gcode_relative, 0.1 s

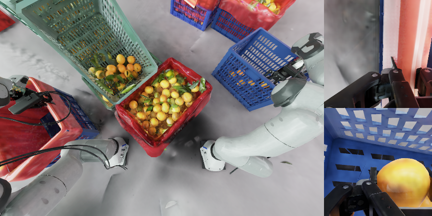R 479 -740 195, -25 36 -90, 69 72 10, 53. L 259 724 302, -3 3 -100, -71 71 4, 15. Camera 67 -2 915, 29 3 -96, 3 -100 -2

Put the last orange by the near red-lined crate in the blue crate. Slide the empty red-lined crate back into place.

T1 G91 G1 X1.2 Y-2.2 Z-15.0 A0.0 B0.0 C0.0 S13.6
T2 G91 G1 X9.5 Y-10.9 Z-0.2 A0.0 B0.0 C0.0 S0.0
